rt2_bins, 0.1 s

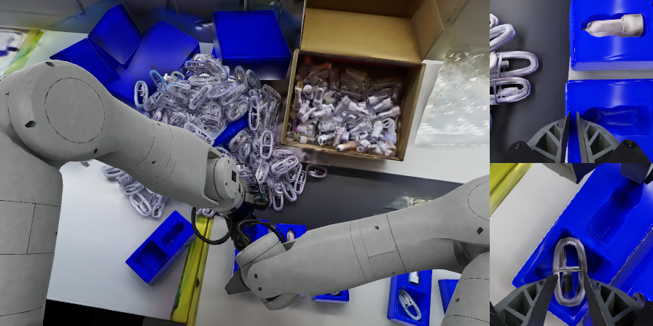R 235 -24 40, 13 12 -98, 65 -76 0, 29. L 354 -11 30, 2 -34 -94, -100 -7 0, 9. Camera 113 -25 838, 44 6 -90, 14 -99 0

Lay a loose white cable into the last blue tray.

0 128 128 127 128 128 128 201 128 128 128 128 128 128 255
